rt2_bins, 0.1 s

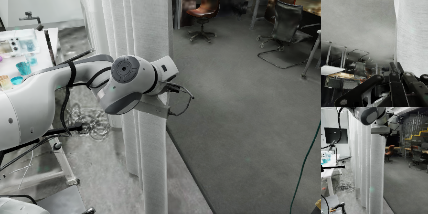R 618 90 542, 66 40 -63, -54 84 -2, 4. Camera 201 -496 1027, 42 66 -62, 84 -54 0

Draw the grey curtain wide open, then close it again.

0 130 135 128 128 128 128 254
